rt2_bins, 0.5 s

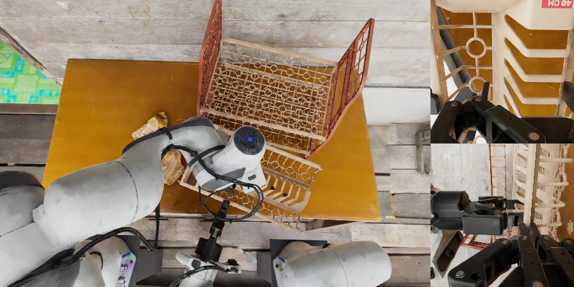R 168 -67 179, 94 -34 2, 3 3 -100, 7. L 270 -96 163, 0 4 -100, 94 -34 -1, 85. Camera 54 -43 1131, 31 1 -95, 3 -100 -1

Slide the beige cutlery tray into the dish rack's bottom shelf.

0 128 128 128 128 128 128 255 128 128 141 128 128 128 9
